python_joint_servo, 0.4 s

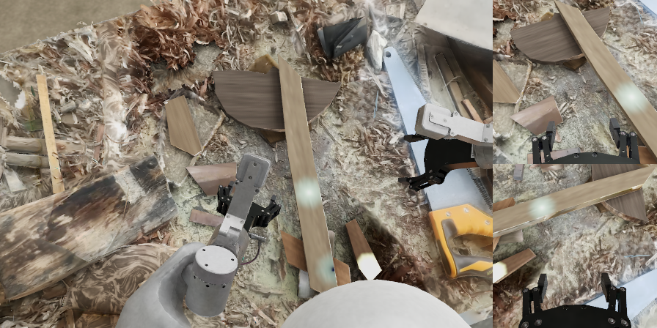R joints -14 102 -25 -115 56 5 28, 317 -267 162, 27 55 -79, 90 -44 0, 70. L joints -10 34 54 -126 -60 50 44, 334 13 130, 55 -38 -74, -56 -83 1, 70. Camera 127 79 1162, 25 -7 -97, -27 -96 0
right.servo_j([-0.240, 1.782, -0.435, -2.015, 0.984, 0.082, 0.484])
right.gripper.move(0.070)
left.servo_j([-0.168, 0.599, 0.938, -2.196, -1.047, 0.880, 0.769])
left.gripper.move(0.070)

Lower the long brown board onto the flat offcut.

right.gripper.move(0.071)
left.servo_j([-0.240, 0.747, 0.953, -2.229, -1.082, 0.842, 0.644])
left.gripper.move(0.071)
